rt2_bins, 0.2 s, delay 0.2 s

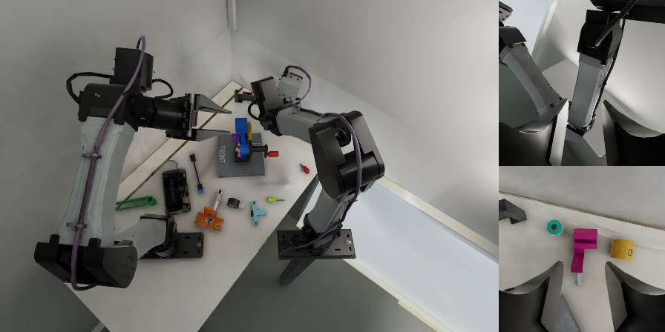R 389 -120 76, 73 -29 -62, -42 -90 -8, 46. L 178 34 332, 25 -78 -57, 84 -12 53, 36. Camera -192 -8 837, 47 -2 -88, -2 -100 1

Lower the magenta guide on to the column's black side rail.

0 131 127 126 123 127 128 118 128 128 128 128 128 128 148
